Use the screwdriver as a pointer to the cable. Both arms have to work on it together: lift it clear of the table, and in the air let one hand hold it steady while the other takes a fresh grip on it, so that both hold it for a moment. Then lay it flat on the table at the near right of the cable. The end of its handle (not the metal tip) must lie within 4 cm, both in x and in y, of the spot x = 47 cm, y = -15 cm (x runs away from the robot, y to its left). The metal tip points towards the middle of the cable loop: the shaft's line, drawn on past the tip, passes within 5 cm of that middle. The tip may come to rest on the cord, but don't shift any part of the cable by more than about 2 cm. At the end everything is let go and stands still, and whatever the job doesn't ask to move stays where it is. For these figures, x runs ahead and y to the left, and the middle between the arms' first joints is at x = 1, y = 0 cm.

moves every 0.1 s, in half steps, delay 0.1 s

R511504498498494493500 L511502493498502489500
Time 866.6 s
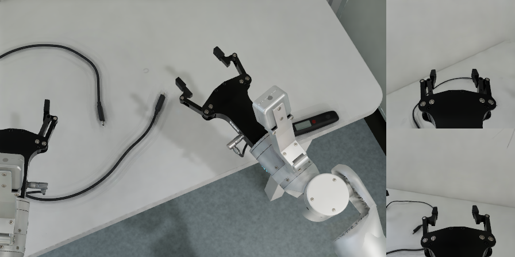C569 R501700351436490576577494564068e593712237 L436701339504492600598522498068e432711192

R524506498496486488500 L524506487495504479500
R543510499494480481500 L540508478493506466500
R554512498494474475500 L549510471492506457500
R562514499493472472500 L556512467492506452495
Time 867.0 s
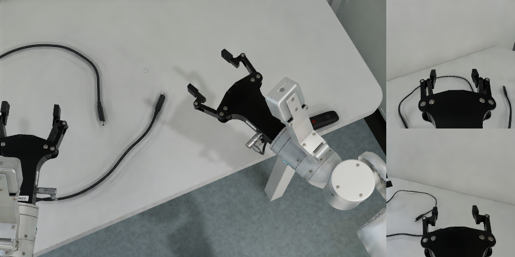C569 R508703350424503565564488576068e602707240 L443702335506495600600499494068e436713189

R563512502493470472500 L557514465490506450495
R563514502494470470495 L556514467491506448495
R565514502494472470495 L556512467491506448500
R563516502493470472495 L556512467489508449500
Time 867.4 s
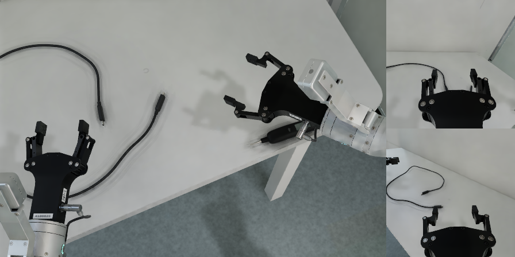C569 R520707348414523545542481589064e615696249 L455705329510499600592462491062e446716183

R563516502492470469500 L555512465490508450500
R563518503492470469500 L553512466491506448500
R561518503493470472500 L557516465489506447500
R561520503493470472500 L557512465489506449494
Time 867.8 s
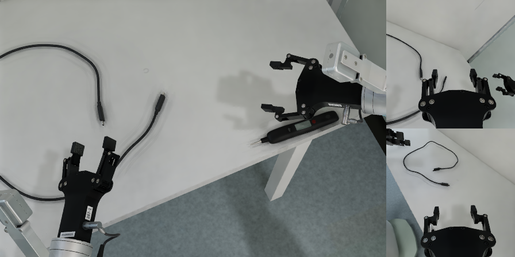C569 R532711347413544522515481597062e620685259 L466707322515501599571431490062e455717177

R561518503494470470500 L555512467490506450494e531496467
R559518502493472472494 L553512466491506448494e522496468
R559520502491470471494e485448558 L559516466490508450500
R556524503491470471495e495410566 L559516466489508449500
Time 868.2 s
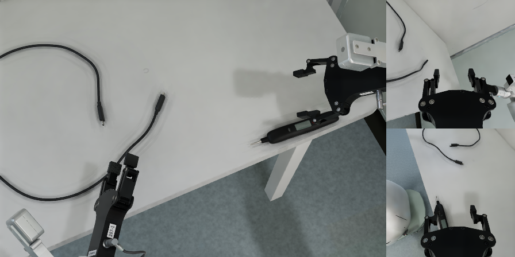C569 R544716345422562499489487599057e618675271 L477709315521501598541409493054e462716171

R558526504494470470500 L559512466489508449500e520492469
R559536500493472468500 L554512468491506454500e504492472
R561542501493470468500e452372574 L551514470492508459500
R556538503494476470500e442392566 L538512478492506469500
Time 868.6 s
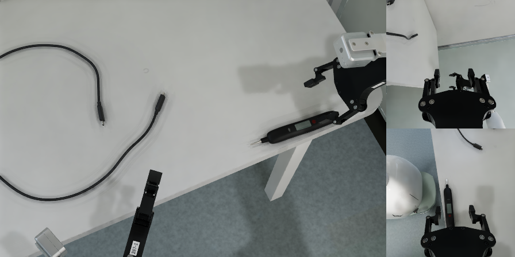C569 R550722344432571483470494595056e614659282 L488711309526500596507400498054e466715166

R552534508498480471500e437412558 L527510484495504479500e490496488
R546520514502488477500e455440535 L514504490498502489500e479500494
R531508513503496486500e477470515 L508506496
R512500507
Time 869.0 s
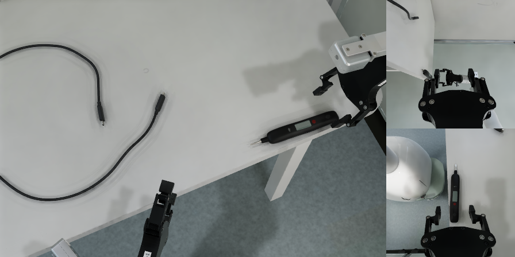C569 R556726345443579477462500592056e607648289 L491713307528499596497400500054e466714163

hold
hold
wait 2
R484520496500504500494
R473540492500508500494
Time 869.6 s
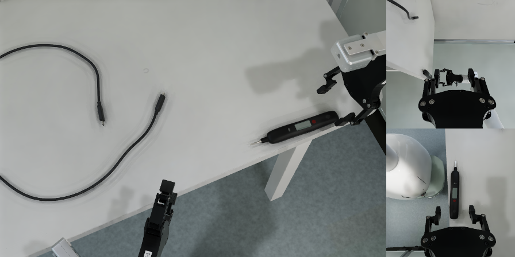C569 R555727346442579478463499593054e607648289 L491713307528499596497400500054e466714164

R467556484498508499492
R466558483498508499495
R472548483498506499495
R478536484
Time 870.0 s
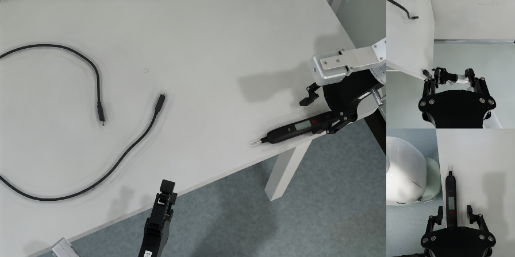C569 R548737344441579481469499595046e607650289 L491713307528499596498400500054e466714164

R488522491
R492516493
R497508497
R501506498e494494504
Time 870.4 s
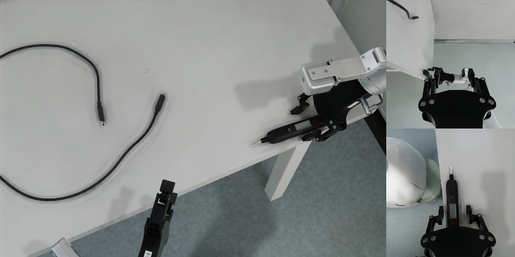C569 R546740343441579481469499595044e606651290 L491713307528499596497400500054e466714164

Re494492504
hold
hold
hold
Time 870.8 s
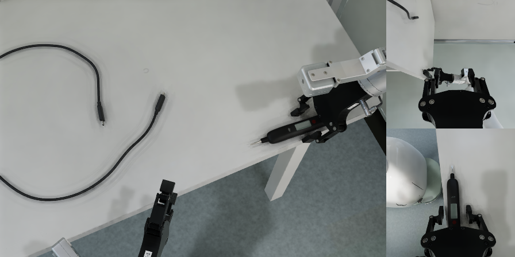C569 R546740343441579481469500595044e605650290 L491713307528499596497400500054e466714164

hold
hold
R501500498500500500460
R500500500500500500460
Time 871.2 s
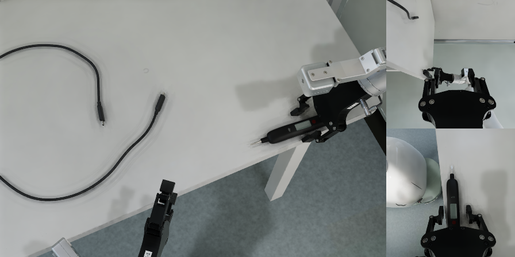C569 R546740342441579481469500595032e605650290 L491713307528499596497400500054e466714164

R500498500500500500470
R500498500500500500478
R500500500500500500478
R500500500500500500478
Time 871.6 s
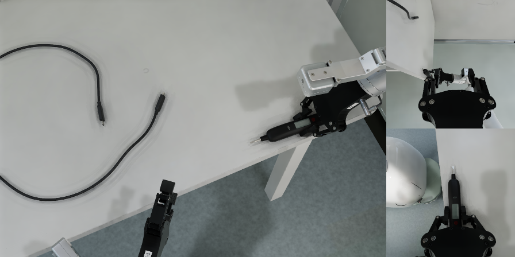C569 R546740342441579481469499595024e606649289 L491713307528499596497400500054e466715164

R496478499498504499490 L502500507500500500495
R494458498498508499490 L505502517500500500495
R474436497502510501490 L507502528
R456426493502512501490 L509502535e473510539
R433426484501512503490 L511502540502502501500e466512547
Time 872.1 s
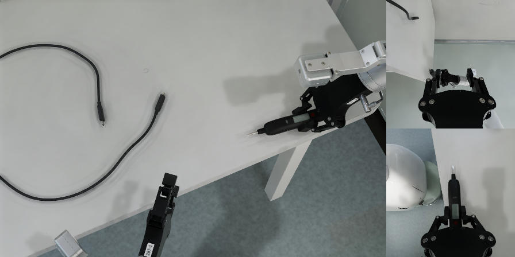C569 R542729342441579485477501597024e610644287 L492713312527499596496400500049e465716169

R419434482501514503490 L515504541
R406446477502514501490 L512502543
R404454476502514501490 L512500543500502500500
R409466476499512502490 L512502538500502500495e475504546
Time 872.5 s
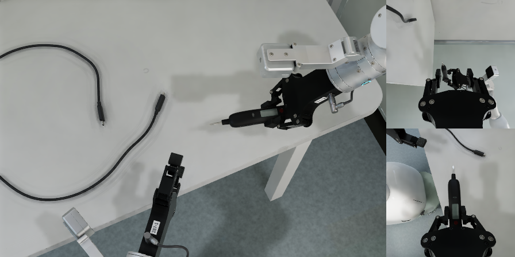C569 R525719338439579493489500599024e612640286 L494715320529500596498400500049e461717177

R415474478499510502490 L511500536501502498495e469502544
R438484484502508501490 L508502524
R455486488502506501490e492510505 L506500519
R477492494e497510503 L503498510
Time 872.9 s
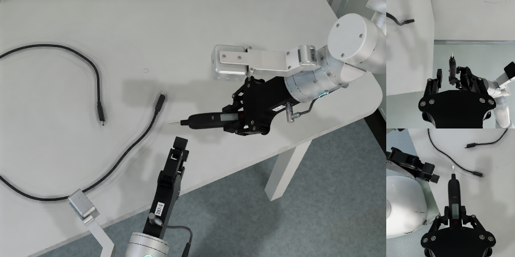C569 R512715335439579498496500600024e610639287 L496716326530500595498400500045e458718184

R489498496 L503496503e488500509
Le488500504
hold
hold
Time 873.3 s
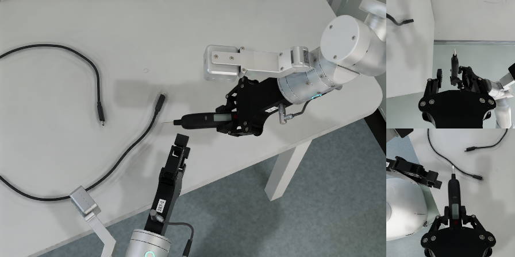C569 R510714335438579498497500600024e610639287 L496715326530499595497400500045e458718186

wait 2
L508496526500502500495
L516492550500502500495
L518490551500500500494
L517492540e487494548
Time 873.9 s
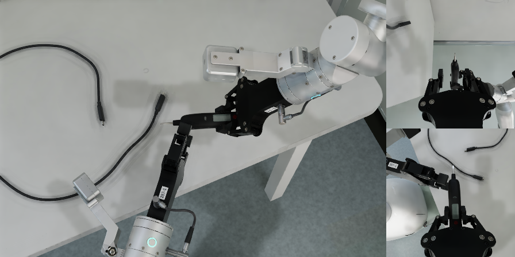C569 R510714335438579498496500600024e610640287 L498714333530499595497400500039e458717191

L511498527e476494536
L507498517
L502500507501500503462
L499500502500500500462
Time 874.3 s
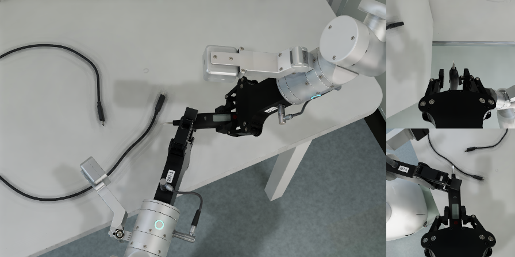C569 R510714335438579498496500600024e610640287 L499714337530499595498400500024e456717197

L503500499500500500476
L503500499500500500484
L502500501500500500484
L502500501500500500484
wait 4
R502500501500500500514
R504500499500500500510
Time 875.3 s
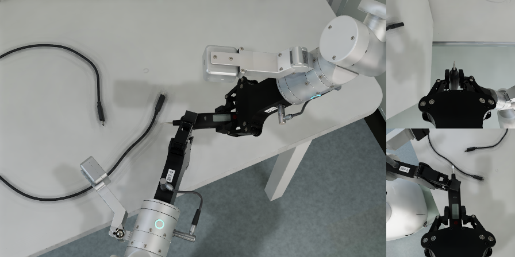C569 R510714335438579498496500600024e610640287 L499714337530499595498400500017e456717197

R504500499500500500508
R506500500
R522500499
R536498500
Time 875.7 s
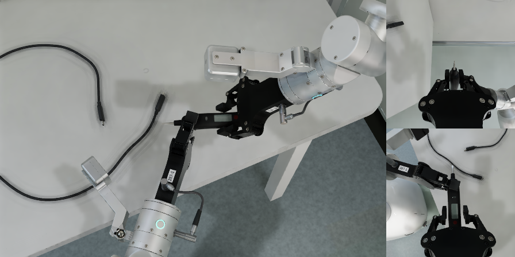C569 R512715335438579498496500600032e611640287 L500714337530499595498400500017e456717197

R525498501500500500468
R509498499500500500468
R501498498500498500478
R501498498500498500478
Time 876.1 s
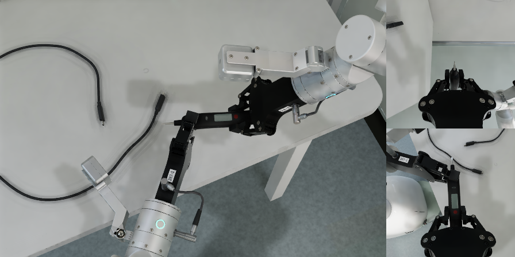C569 R515715335439579498496500600024e613639285 L500714337530499595498400500017e456717197

R500498500500500500478
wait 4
L499500497500500500528
L497500497500500500528
L498500495500500500523
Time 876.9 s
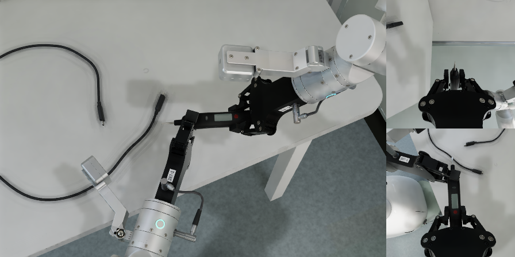C569 R515714335439579498496500600023e613639285 L499714337530499595498400500038e455717197

L500502494500500500506e476498502
L495502473e466498481
L492498450
R488518485500506500490 L484500422500502500506
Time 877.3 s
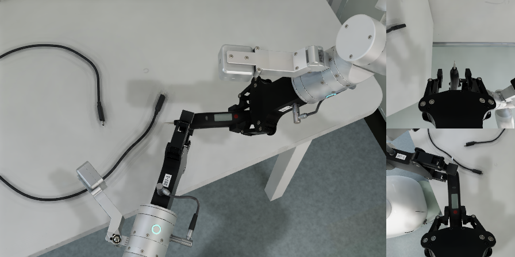C569 R515714335439579498496500600023e613640285 L497713333529499596498400499043e451716192

R476534472500514500490 L476506402498502499506
R471568464498520499490 L473508399498502499507
R468592469498526499490 L473506403
R477592475496522499490 L480506425
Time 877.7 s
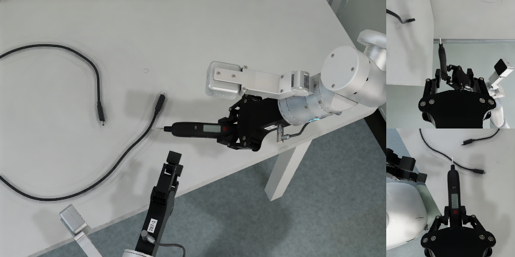C569 R510726331439579509513499599023e613644285 L492714314530499595498400500052e445715177

R482578481497518501490 L487506447
R488556493499514502490 L495502473
R490544492498508499490 L500500489
R494526500 L503498497
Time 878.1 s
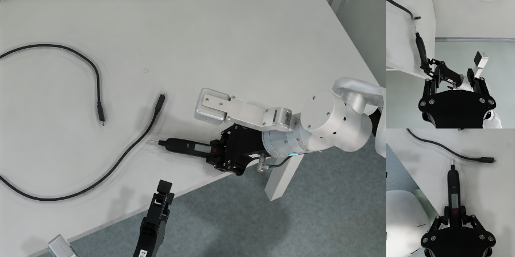C569 R507738329440579514523500597023e612650286 L490714308530500595498400500052e442713169

R496516499500504500490e499518497 L503500497
R499508502e503514497 L503500497
R501504498 L503500497
hold
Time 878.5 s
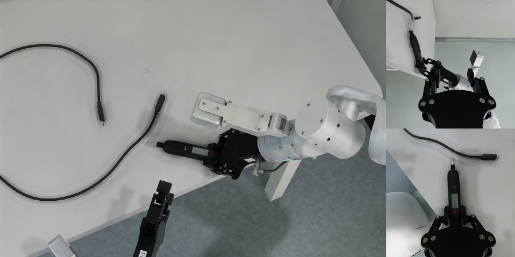C569 R507740329440579515524500597023e611652286 L490714308530500595498400500052e442713169

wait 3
R500500500500500500520
R502498501500500500520
R503498499500500500517
R503496499500500500505
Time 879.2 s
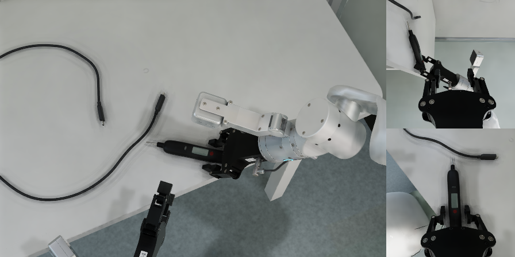C569 R507740329440579515524500597041e612651286 L490714307531499595498400500052e442713169

R511476498500500500505
R520456497
R529432496502500501508
R535420491500498500507
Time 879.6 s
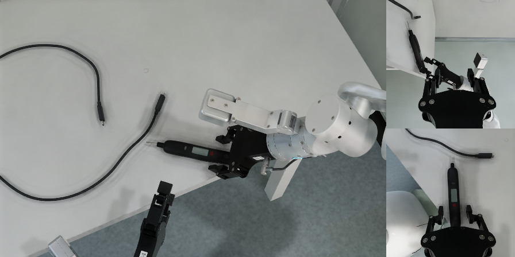C569 R511733328441579515525500597048e616649283 L490714307531499595498400500052e442713169

R527432495502500501507
R518450498
R508476496
R502490501
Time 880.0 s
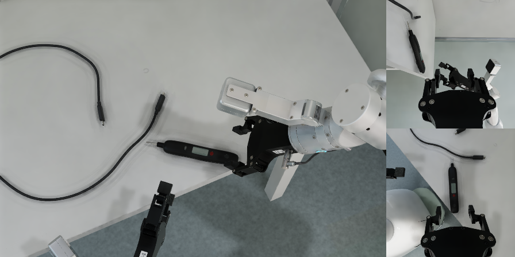C569 R516723327441579516525499597054e621645278 L490714307531499595498400500052e442713169

hold
hold
hold
hold
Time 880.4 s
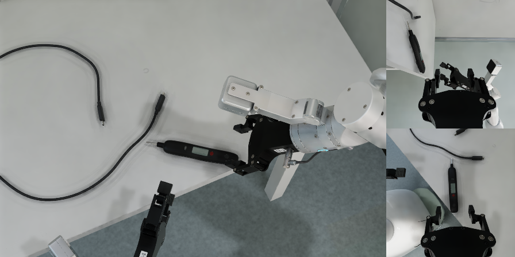C569 R516723327441579516525499597054e622645278 L490714307531499595498400500052e442713169

hold
hold
hold
hold
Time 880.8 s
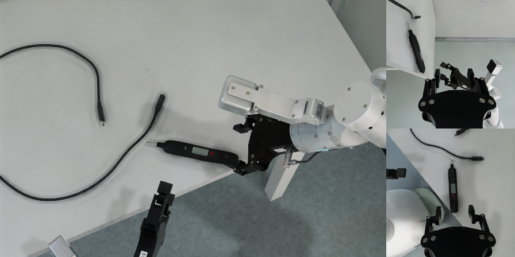C569 R516723327441579516525499597054e622645278 L490714307531499595498400500052e442713169

hold
hold
hold
hold
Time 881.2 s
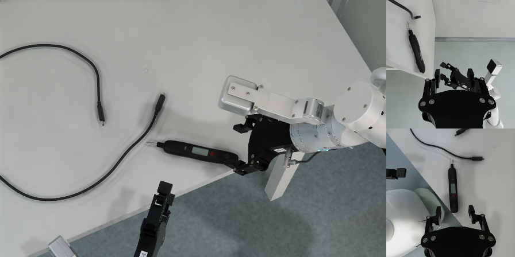C569 R516723327441579516525499597054e622645278 L490714307531499595498400500052e442713169

done
